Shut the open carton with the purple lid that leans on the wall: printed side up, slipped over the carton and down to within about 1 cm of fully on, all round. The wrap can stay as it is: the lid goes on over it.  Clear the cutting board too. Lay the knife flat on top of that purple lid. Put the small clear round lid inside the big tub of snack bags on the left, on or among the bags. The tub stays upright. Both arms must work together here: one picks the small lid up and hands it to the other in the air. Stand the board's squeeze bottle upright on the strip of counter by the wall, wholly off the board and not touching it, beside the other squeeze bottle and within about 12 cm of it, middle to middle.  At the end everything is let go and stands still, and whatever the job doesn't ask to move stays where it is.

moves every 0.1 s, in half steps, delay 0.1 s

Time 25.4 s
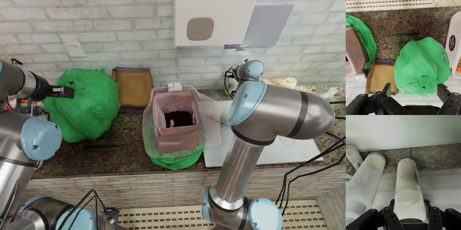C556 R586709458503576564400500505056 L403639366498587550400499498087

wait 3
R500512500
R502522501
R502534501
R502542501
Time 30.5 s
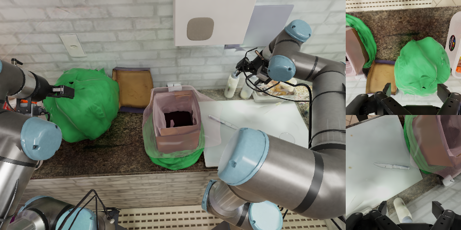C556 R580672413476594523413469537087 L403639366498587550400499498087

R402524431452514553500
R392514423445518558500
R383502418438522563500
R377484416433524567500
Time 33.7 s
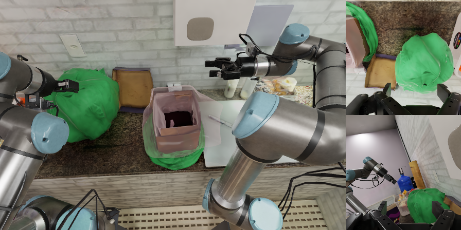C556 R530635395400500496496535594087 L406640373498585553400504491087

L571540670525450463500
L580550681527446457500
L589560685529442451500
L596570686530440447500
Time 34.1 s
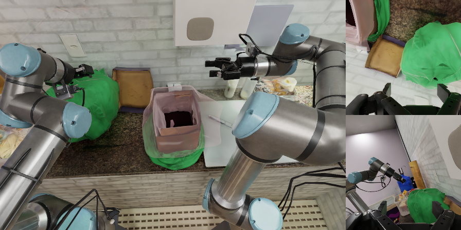C556 R530635395400500496496534594087 L414644393499579561406519473087

L601578680532438441500
L603586671533438437500
L605592657531440433500
L603598643531442430500
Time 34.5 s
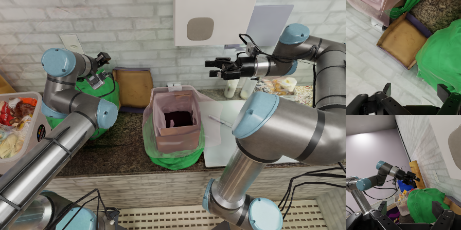C556 R530635395400500496496534594087 L425653415499571571423544455087

L600600625529446429500
L594602607529448429500
L588600589528452430500
L579594571526456433500
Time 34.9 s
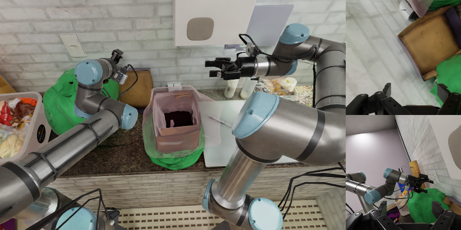C556 R530635395400500496496534594087 L437664431501561579451569447087

L568588555523462436500
L560578541519468441500
L549568529516474449500
L538556520513480459500
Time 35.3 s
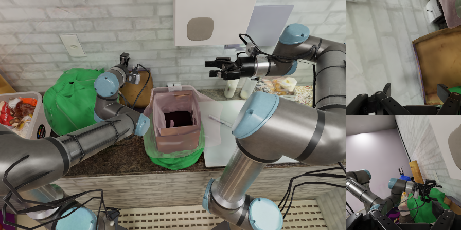C556 R530635395400500496496534594087 L446675439502552585481584449087

L527542514508486471500
L517528508505490481500
L510516503503494490500
L506510502501496496500
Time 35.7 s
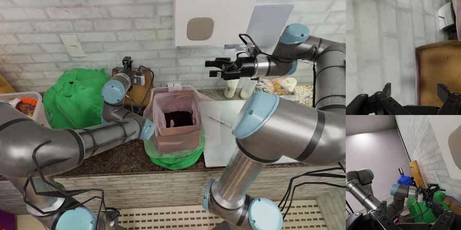C556 R530635395400500496496534594087 L450680441504548588496588452087

L503506500
L503504500
hold
hold
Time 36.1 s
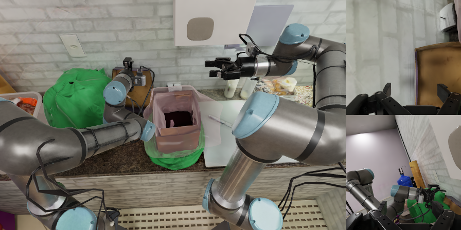C556 R530635395400500496496534594087 L450681441503548588498588452087

hold
hold
hold
L500506510500502500460
L499512520500502500460
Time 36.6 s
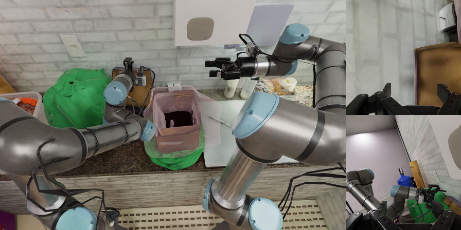C556 R530635395400500496496534594087 L450681441503548588498588452087

L499518530500502500460
L498518537
L497520542501500498460
L499522543501500498474
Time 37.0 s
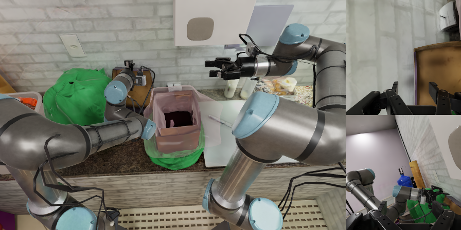C556 R530635395400500496496534594087 L450683444503548588498588452055

L499522546500500500488
L499524546500502500489
L499524546
L500524544
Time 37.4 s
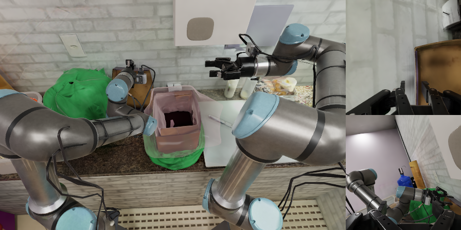C556 R530635395400500496496534594087 L450686449504548588498588452036

L499518533
L500510523
L499504514500500500464
L498500509500500500464
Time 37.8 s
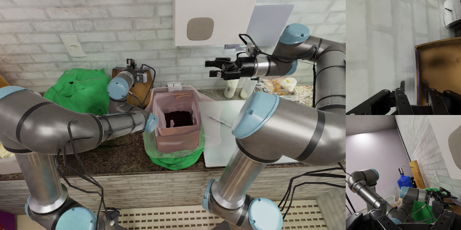C556 R530635395400500496496534594087 L450689453504548587497588452036

L499500504501500498464
hold
L499498502500500500475
L499498502500500500490
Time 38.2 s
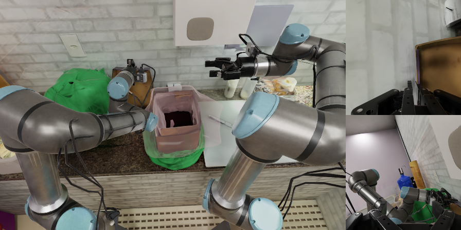C556 R530635395400500496496534594087 L450689454504548588498588452007

hold
hold
hold
hold
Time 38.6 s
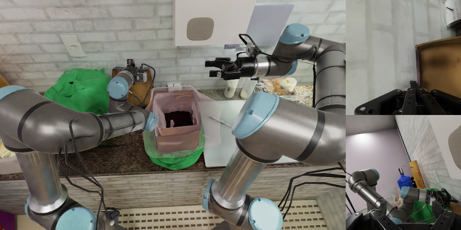C556 R530635395400500496496534594087 L450689454504548587498588452001

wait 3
L502470491
L501440483
L505396478504498501499
L509362473508496499499
L511340473511494499499
L513326472513492500499
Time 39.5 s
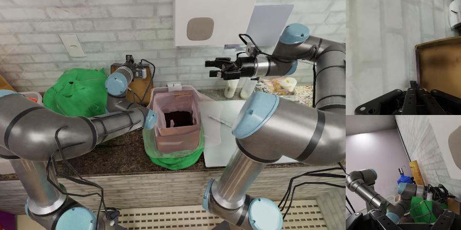C556 R530635395400500496496534594087 L450679452504547588498588453001

L513320472514492499499
L510360478511494499499
L509360476511494499499
L510356475511494499499
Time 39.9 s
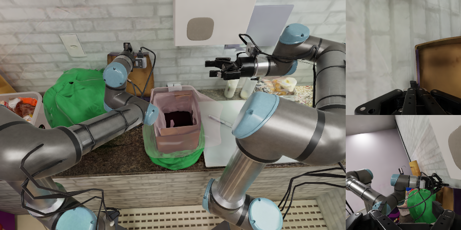C556 R530635395400500496496534594087 L452659449501543590499590457001

L511344473513492500499
L513330472513492500499
L513322472514492501499
L516330449511494499499
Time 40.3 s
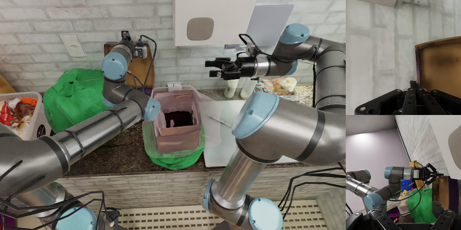C556 R530635395400500496496534594087 L453642447498538592500592462001

L520340424508496499499
L522350402
L525358386
L517394409
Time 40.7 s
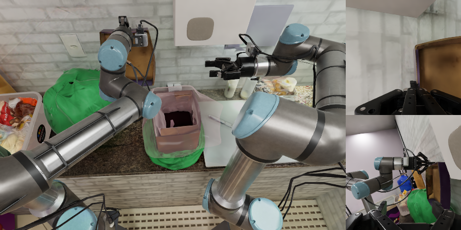C556 R530635395400500496496534594087 L455622439496535594501594465001

L517396406
L518394401
L514416422
L510438444
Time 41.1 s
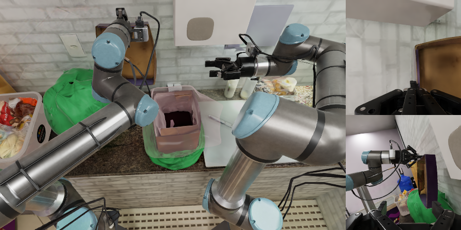C556 R530635395400500496496534594087 L458609428496534594501594466001

L505464465
L502480481
L500490490
L499494494
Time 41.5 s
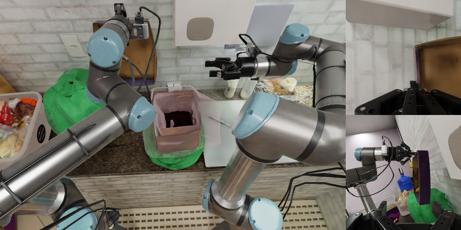C556 R530635395400500496496534594087 L459604423496534594501594466001

L498496496
hold
hold
hold
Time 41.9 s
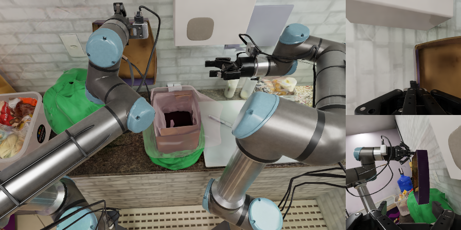C556 R530635395400500496496534594087 L459603422496534594501594466001

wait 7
L526506493497498500499
L584514470494498501499
L655520435493498502499
L715516399495500503499
L684510409
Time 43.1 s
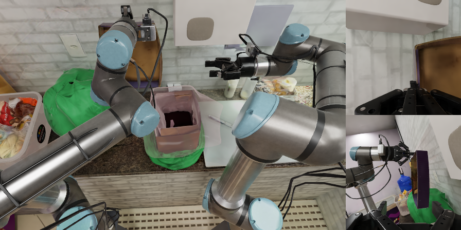C556 R530635395400500496496534594087 L467605419496536593501593464001

L688498395503502505499
L654492406506504505499
L610490427506502502499
L572490453
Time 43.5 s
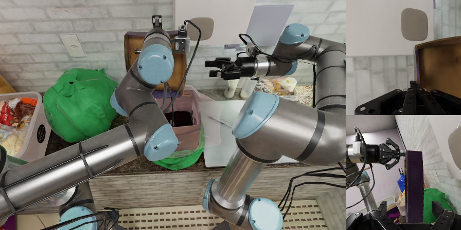C556 R530635395400500496496534594087 L490606407495536593499593464001

L538492472
L519494487
L509496492
L505496497
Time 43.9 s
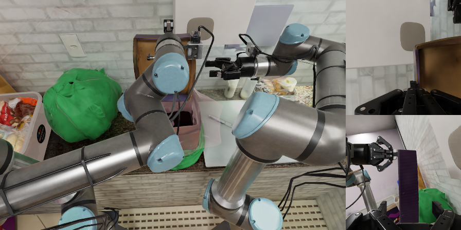C556 R530635395400500496496534594087 L496605403496535594499594465001

L501496498
L500498500
hold
hold
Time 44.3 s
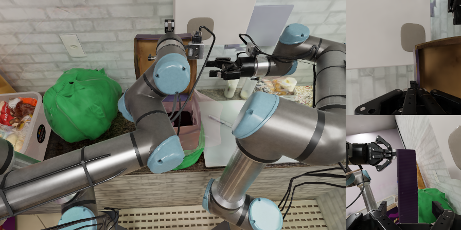C556 R530635395400500496496534594087 L497605403496535594499594465001

hold
R487498500
R476498498
R466496498
R461496497
R460496496
R463496495
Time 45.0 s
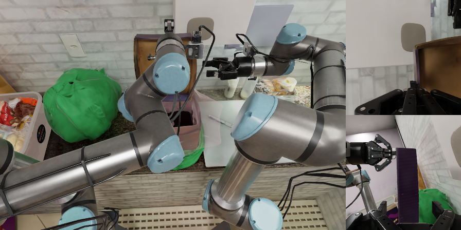C556 R526635395400500496496534594087 L496605403496535594499594465001

R467496496
R470496496502500501500
R473496496
R474496497
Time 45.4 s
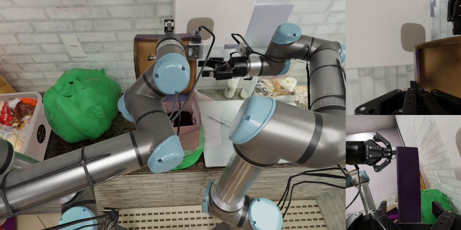C556 R522635395400500496496534594087 L496605403496535594499594465001

R477496497
R478496498
R481498498
R481498498
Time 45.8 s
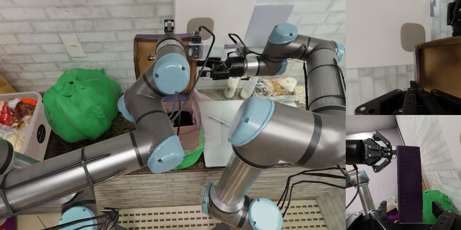C556 R520634395400500496496533594087 L496605403496535594499594465001

R484498497
R484498497
R487498497501498498500
R487498497
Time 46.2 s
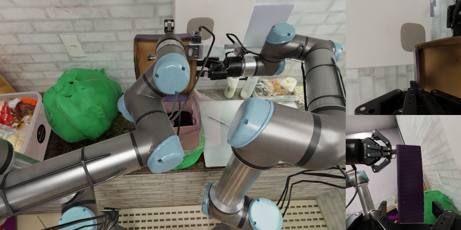C556 R518634395400500496496533594087 L496605403496535594499594465001

R488498498
R490498500
R490498500
R490498500
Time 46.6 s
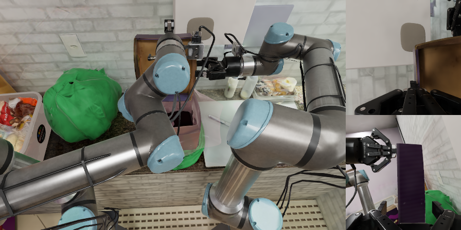C556 R516634394400500495495533594087 L496605403496535594499594465001

R490498500
R491498498
R491498498
R491498498
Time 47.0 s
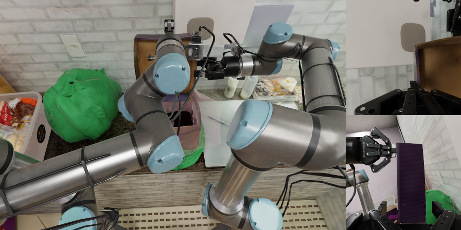C556 R515634394400500495495533594087 L496605403496535594499594465001

R491498498
R491498498
R493498499500500500460
R494498498500500500460
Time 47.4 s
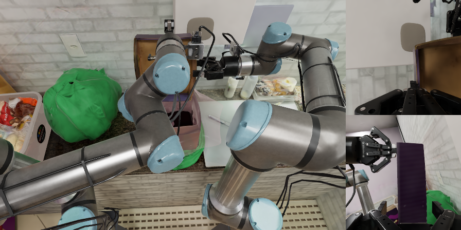C556 R515634394400500495495533594087 L496605403496535594499594465001

R496500499500500500460
hold
R498500499500500500460
R498500499500500500460
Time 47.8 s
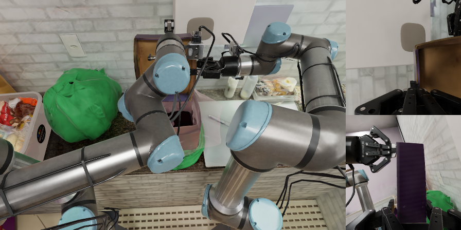C556 R514634394400500495496533594060 L496605403496535594499594465001

R498500499500500500460
R498500499500500500460
R500500500500500500460
hold
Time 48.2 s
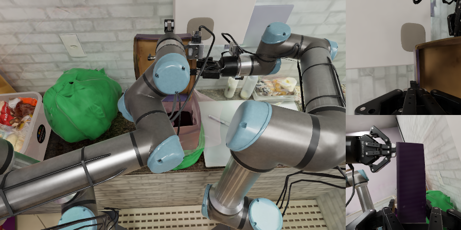C556 R514634394400500495496533594059 L496605403496535594499594465001

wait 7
L500500500499500502535
L500500500499500502535
L500500500499500502535
L500500500500500500535
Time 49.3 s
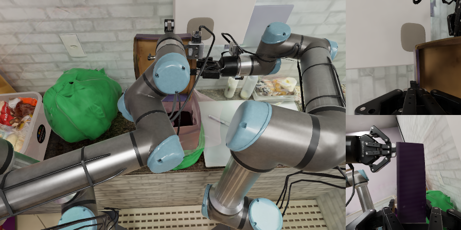C556 R514634394400500495495533594059 L496605403496535594499594465007

L500500500500500500523
L500500500500500500509
hold
hold
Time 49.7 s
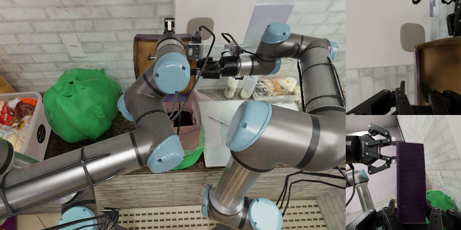C556 R514634394400500495496533594059 L496605403496535594498594465036

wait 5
L501482483
L501462467
L503444451
L502432440
L468412444491500498500
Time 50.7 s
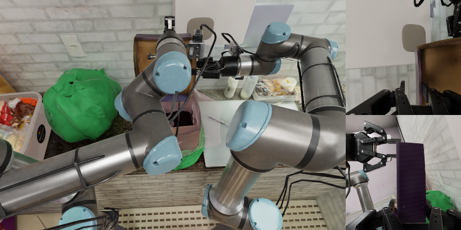C556 R514634394400500495496533594059 L497602400495535593498593465036

L433394449483500499500
L402380456474498497500
L381372460468498498500
L400400471474498497500
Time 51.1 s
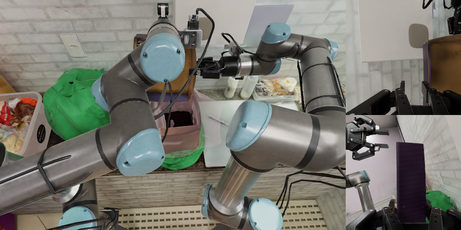C556 R514634394400500495496533594059 L491590394496541591499591459036

L396400470471498497500
L391396469470498496500
L412418475477498497500
L437442482483500499500
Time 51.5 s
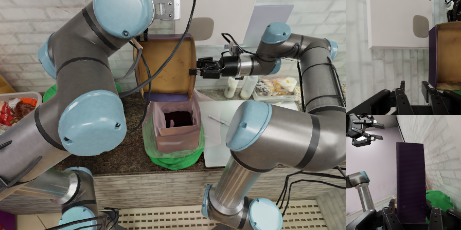C556 R514634394400500495496533594059 L478577390495551586500586448036

L463468488490500500500
L482484493
L493494497
hold
